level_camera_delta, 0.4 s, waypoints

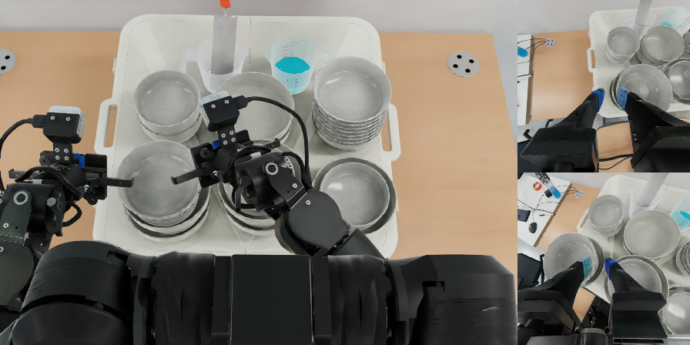R -74 793 404, -43 70 56, 87 17 46, 19. L -240 771 374, 8 74 67, 100 -2 -10, 20. Camera 981, 1 91 42, 100 -1 0

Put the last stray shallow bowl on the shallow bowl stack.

R488520497500497500501 L500500500500500500499
